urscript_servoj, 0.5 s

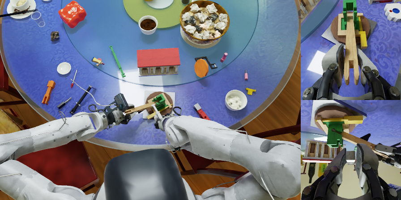R joints -111 72 127 -132 -107 -24 -15, 349 -56 155, 42 26 -87, -50 87 2, 15. L joints -15 -31 44 -122 10 -1 8, 399 64 115, 42 -81 -42, -88 -47 1, 20. Camera 58 -22 1139, 36 1 -93, 1 -100 -1
servoj([-1.9438, 1.2605, 2.2157, -2.3077, -1.8590, -0.4121, -0.2553]) # right
rq_move(226) # right
servoj([-0.2653, -0.5400, 0.7658, -2.1318, 0.1667, -0.0209, 0.1327]) # left
rq_move(215) # left

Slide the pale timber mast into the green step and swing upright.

rq_move(255) # right
servoj([-0.4258, -0.6190, 0.6877, -2.1511, -0.0527, -0.0026, -0.1806]) # left
rq_move(255) # left
